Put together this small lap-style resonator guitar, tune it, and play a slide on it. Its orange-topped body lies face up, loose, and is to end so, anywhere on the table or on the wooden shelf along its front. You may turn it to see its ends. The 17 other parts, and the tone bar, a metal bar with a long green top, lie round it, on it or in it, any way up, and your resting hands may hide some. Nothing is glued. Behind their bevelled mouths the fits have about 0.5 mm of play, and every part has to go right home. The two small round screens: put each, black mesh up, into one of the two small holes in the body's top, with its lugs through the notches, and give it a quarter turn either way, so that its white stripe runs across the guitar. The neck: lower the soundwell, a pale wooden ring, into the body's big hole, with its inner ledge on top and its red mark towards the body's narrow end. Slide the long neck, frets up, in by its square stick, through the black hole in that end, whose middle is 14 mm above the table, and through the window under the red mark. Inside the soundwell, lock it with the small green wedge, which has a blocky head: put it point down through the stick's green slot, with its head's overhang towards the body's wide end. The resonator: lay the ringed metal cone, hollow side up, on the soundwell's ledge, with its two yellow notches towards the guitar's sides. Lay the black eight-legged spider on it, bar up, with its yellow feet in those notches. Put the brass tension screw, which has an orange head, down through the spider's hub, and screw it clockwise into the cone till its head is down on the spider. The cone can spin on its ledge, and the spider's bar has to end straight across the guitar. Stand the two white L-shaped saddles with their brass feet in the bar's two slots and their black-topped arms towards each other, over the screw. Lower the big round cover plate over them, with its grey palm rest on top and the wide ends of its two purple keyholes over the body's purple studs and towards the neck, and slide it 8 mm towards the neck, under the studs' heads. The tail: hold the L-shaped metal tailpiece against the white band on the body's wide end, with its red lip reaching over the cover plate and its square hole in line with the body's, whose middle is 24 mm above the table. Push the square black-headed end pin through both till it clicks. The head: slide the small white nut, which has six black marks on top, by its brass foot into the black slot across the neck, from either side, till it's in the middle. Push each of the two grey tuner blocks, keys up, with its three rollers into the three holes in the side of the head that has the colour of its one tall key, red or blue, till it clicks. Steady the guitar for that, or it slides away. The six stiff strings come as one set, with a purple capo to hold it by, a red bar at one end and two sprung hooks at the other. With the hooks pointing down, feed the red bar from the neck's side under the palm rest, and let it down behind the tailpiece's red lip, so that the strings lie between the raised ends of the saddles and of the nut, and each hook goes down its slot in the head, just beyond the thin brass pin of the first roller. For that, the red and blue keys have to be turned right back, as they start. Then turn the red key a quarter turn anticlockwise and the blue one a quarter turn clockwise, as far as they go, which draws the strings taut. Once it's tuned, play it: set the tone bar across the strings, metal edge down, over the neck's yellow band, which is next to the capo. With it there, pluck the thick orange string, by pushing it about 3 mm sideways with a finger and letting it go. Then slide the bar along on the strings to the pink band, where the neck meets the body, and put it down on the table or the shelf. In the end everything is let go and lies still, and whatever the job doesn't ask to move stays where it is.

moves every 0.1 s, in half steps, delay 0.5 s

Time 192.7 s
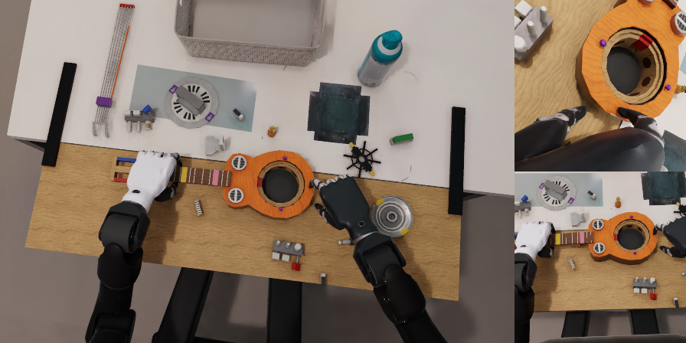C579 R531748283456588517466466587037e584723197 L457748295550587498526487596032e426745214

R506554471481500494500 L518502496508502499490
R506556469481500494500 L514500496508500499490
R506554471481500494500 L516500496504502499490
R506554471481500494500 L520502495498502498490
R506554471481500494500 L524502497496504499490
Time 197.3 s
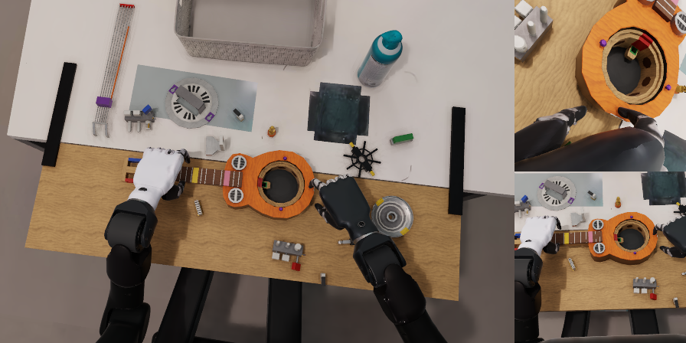C579 R531748283456588517466466587038e584723197 L462741295550587498526487596040e433744217

R505544477485500496500
R506534483487500496500
R506528485490500497500
R507522489492500497500
R507514489492500497500
R507508489492500497500
R505494489492500497500
R505482489494500497500
R503484496
R504490501
R504496501
R504498499
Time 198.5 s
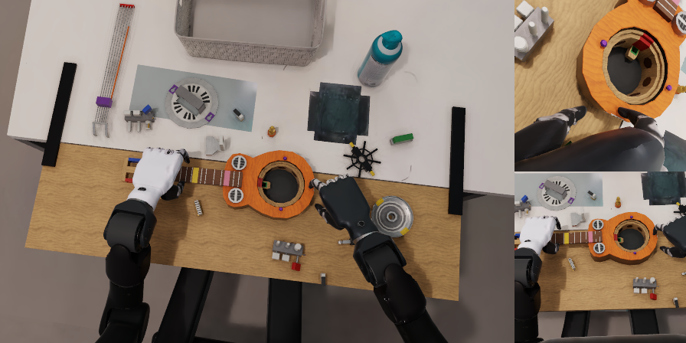C579 R531748282457589516465467588038e584723197 L461741295550586498526487596040e433744217

R504496501
R504498499
hold
hold
hold
hold
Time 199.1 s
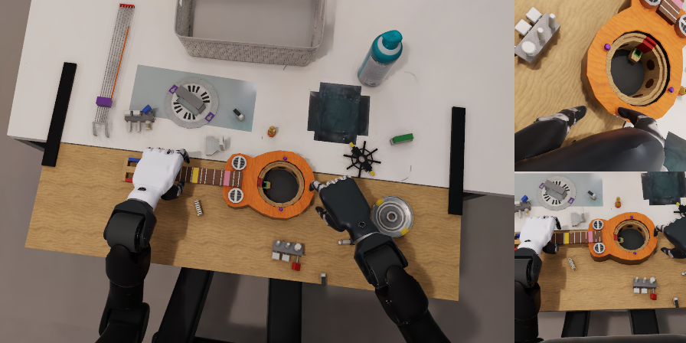C579 R531747281458590514464470588038e585722197 L461741295550586498526487596040e433744217

R508484497503498494487
R515468492506496487487
R517474494513492476494
R518490496518488469500
R511504491516484468500
R509508489516484466500
R507508491518484465500
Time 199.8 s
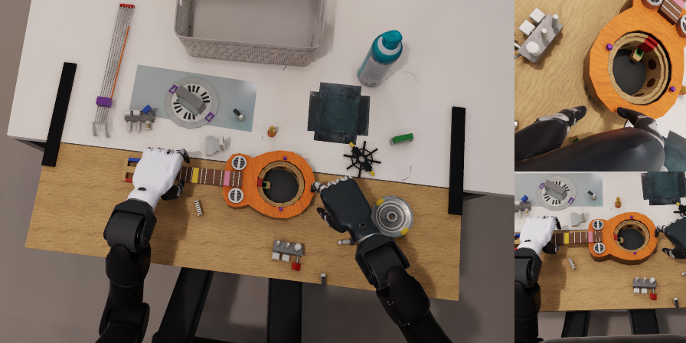C579 R532745280460591513463471588033e586721197 L461741295550586498526487596040e433744217

R505508491518484467500
R505508491518484467500
R505510491518484467500
R505512489516482468500
R505512489516482466500
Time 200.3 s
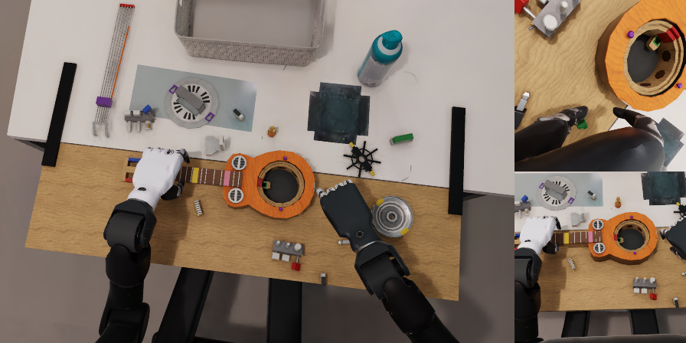C579 R536744279484596523447471580029e590716197 L461741295550586498526487596040e433744217

R505512489516484466500 L484474498502504500500
R503512490514484468500e501504490 L467450496506508497500
R501510492508490481500 L466452502508504501500
R501510492506492485500 L454464500508504503500
R501510494512490480500 L442468491506508501500
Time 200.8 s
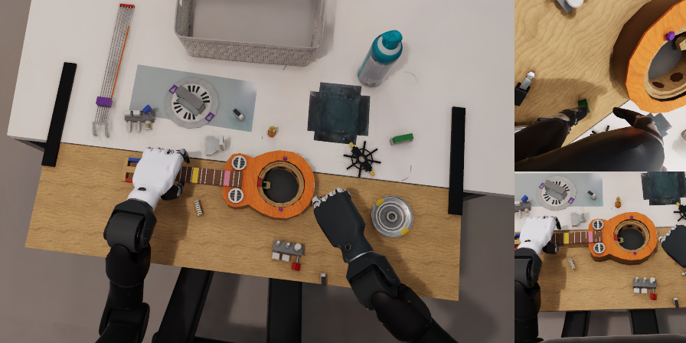C579 R539746277508592538430478568029e592714195 L461741295550586498526487596040e432744218

R499512492509488479500 L430468491506506501500
R501514490507488479500 L422470492506506503500e397482497
R503510492511488476500 L424472488506508503500e384476489
R503510492511488478500 L418476489507504505500
R501514490509488479500 L420476490508504503500
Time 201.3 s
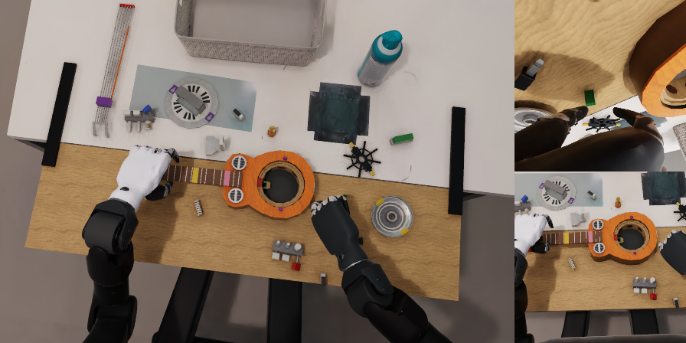C579 R541748277524584549421487560029e592714194 L455734293552585496531485594040e425742220

R503514492509488477500 L424474488508506501500e398466473
R503514492507490477500 L426476490506506503500e391458470
R503514494507490479500 L422482490503504508500
R503512494508490481500 L432484491503504506500
R503512494506492483500 L445486493e434464470
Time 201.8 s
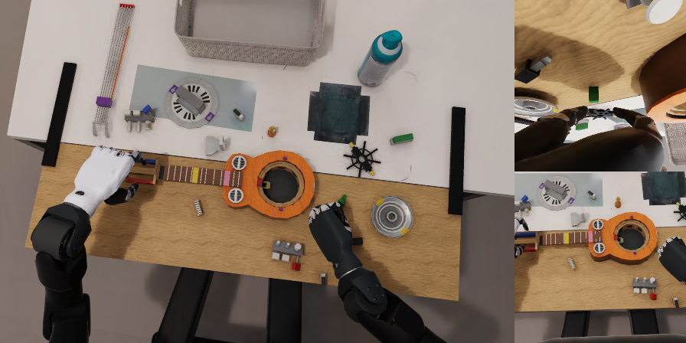C579 R542750276535572560415497552029e593714193 L439726290553585496538480590040e404737219

R503512496504494485500 L455488494504500501500e436462470
R501510496503494490500 L465496495
R502510500503494492500 L473500495500502502500
R504510501503496492500 L481496496
R506512501501498492500e503492508 L479494497e470476486
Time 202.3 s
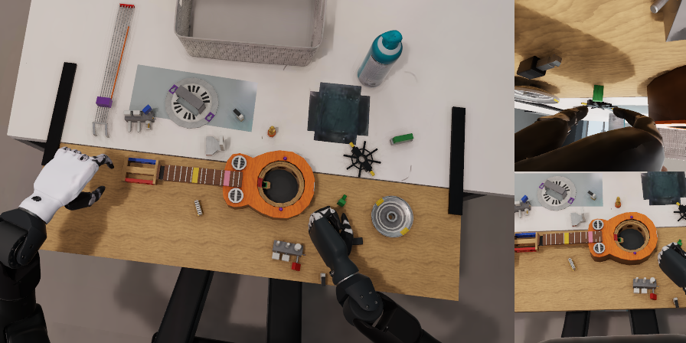C579 R543751275542560569412509546029e593714192 L425720287553585497544476587040e386730214

R502510502501496494500e503492508 L482494498502502502500e468474484
R504506503503496494500 L481498496
R505504505503498494500 L483500496
R503506504503496494500 L486498498502502500500
R500504502 L490498499
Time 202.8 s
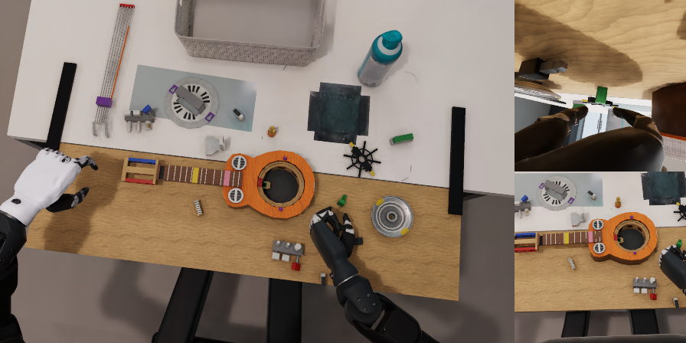C579 R544753274544554572411514543029e594714192 L418718286553585498545475586040e377724210

R498504500 L494500501
R496502501
R496502501
R496502501
R496502499
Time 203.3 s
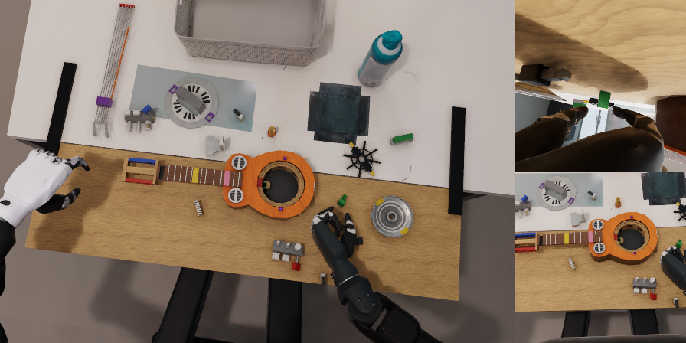C579 R546754275545550574411518542029e594713192 L415717285553585498546474585040e373721208

hold
hold
R501502510500502502500
R502504518
R505504522500504502500
R500500518
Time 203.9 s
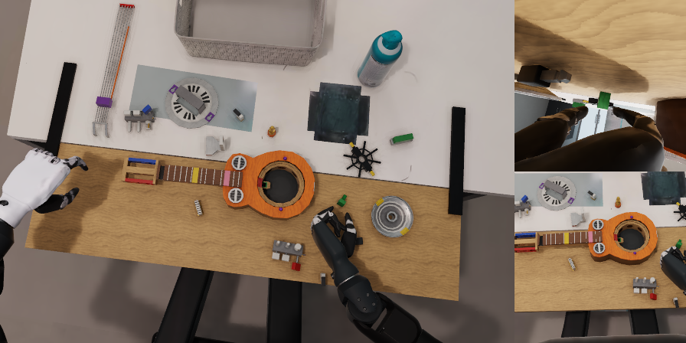C579 R546755275545550574411518542029e594713192 L414717285553585498546474585040e372721207

R502500516
R504504514
R506504511
R505504509
R503502510
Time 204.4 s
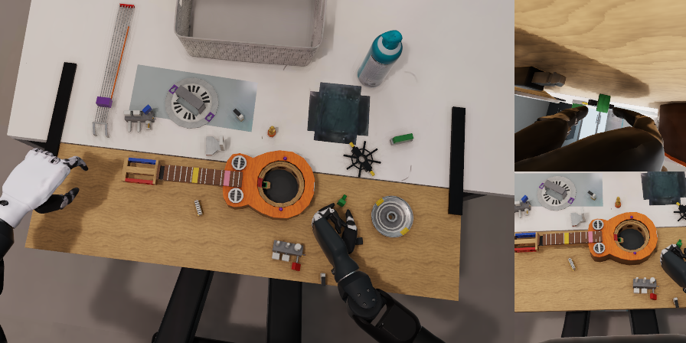C579 R547756278546550573412519543029e593714193 L414717285552585498546474585041e372721207

R501500506
R499498504
hold
hold
hold
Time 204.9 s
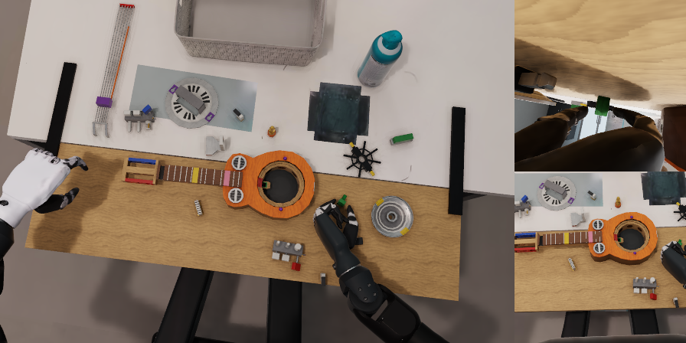C579 R548757280546550573412518543029e592714194 L414717285552585498546474585041e372721207

R500498502500502502474
R500500500500500500474
R500500500500500500492
R502500500500500500492
R502500500500500500492
R502492500
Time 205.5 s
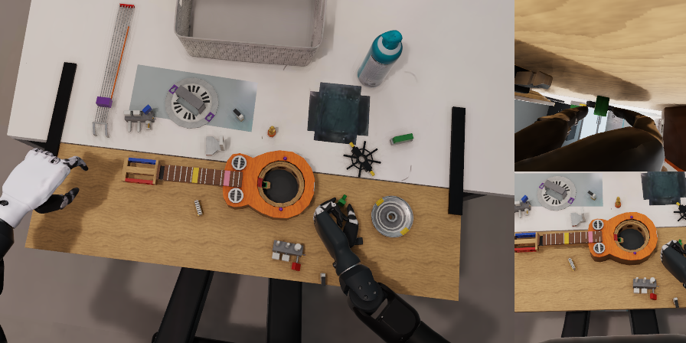C579 R548757281546550573412518543021e592714195 L414717285552585498546474585041e372721207

R500484500
R500464500
R504448501
R504460503
R504480503
R504498499
R506502499
